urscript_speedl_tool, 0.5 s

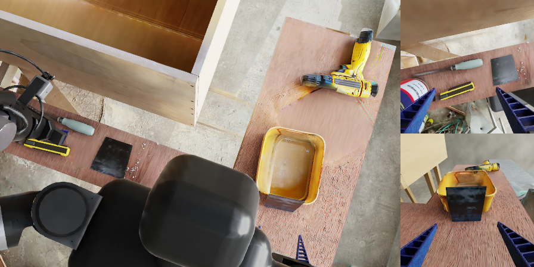R 202 1297 18, 21 27 94, 98 -1 -21, 103. L -374 1206 292, 22 94 28, 85 -5 -52, 103. Camera 1374, 0 98 21, 100 0 0

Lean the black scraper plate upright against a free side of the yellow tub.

speedl(in_tool([0.001, 0.000, 0.000, -0.01, 0.00, 0.00]), a=5) # right
rq_move(1) # right
speedl(in_tool([-0.071, 0.121, 0.160, 0.05, -0.68, -0.31]), a=5) # left
rq_move(0) # left
